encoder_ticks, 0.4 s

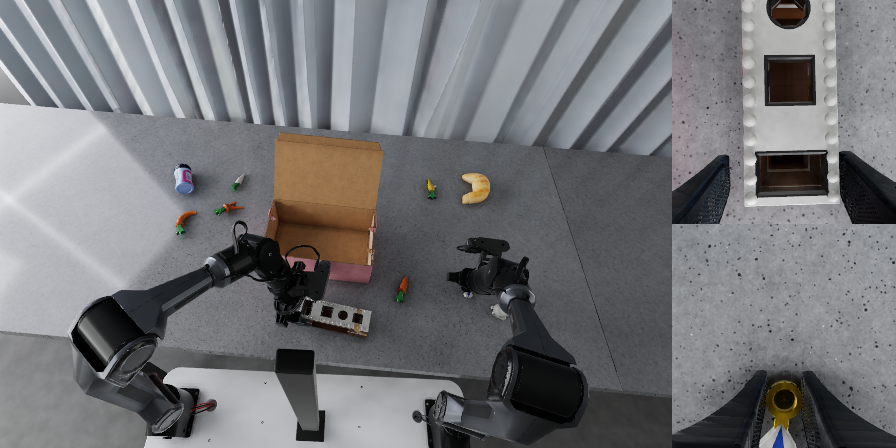R joints -15 85 -45 2 35 -13, 299 -371 13, 38 -4 -93, -10 -99 0, 20. L joints -39 97 -64 -27 58 74, 206 26 42, -8 -37 -93, -98 19 1, 63. Camera -100 -31 834, 56 -1 -83, 3 -100 3
1874,3013,1539,2075,2444,1900,20,1608,3147,1323,1743,2705,2886,63

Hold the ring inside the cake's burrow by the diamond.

1879,2966,1470,2068,2565,1909,0,1607,3151,1322,1748,2707,2883,64
